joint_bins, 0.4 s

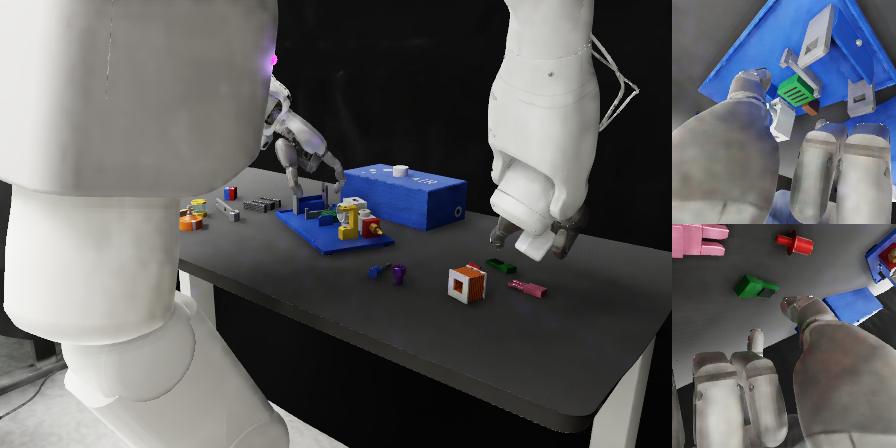R joints 92 -68 -53 84 -54 -36 13, 407 -364 51, 22 51 -83, -91 42 2, 33, tips -43 -78 196, -40 -118 196, -19 -80 97, 0 -82 92, 20 -87 81. L joints 106 -25 -59 92 -79 -21 -11, 416 67 68, -7 -16 -98, 91 -42 0, 69, tips -52 63 200, -51 142 200, -17 78 100, 1 80 93, 21 82 84. Camera -416 -699 347, 73 62 -30, 65 -76 0

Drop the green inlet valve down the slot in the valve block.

126 125 130 125 124 128 131 95 128 128 128 128 128 128 128 128 128 128 128 128 128 128 128 128 128 128 128 128 128 128 189 128 128 128 128 128 128 128 128 128 128 128 128 128 128 128
